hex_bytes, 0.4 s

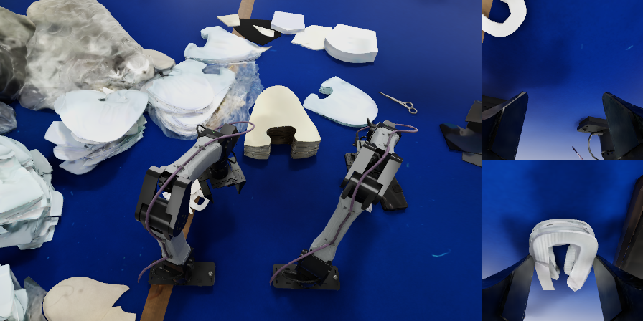R 422 940 495, 0 100 -1, 100 0 -4, 67. L -61 874 425, 0 100 -1, 93 1 37, 86. Camera 969, -1 84 54, 100 1 0

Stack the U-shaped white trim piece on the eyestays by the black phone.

7FC80780780080080015A800800800800800800002
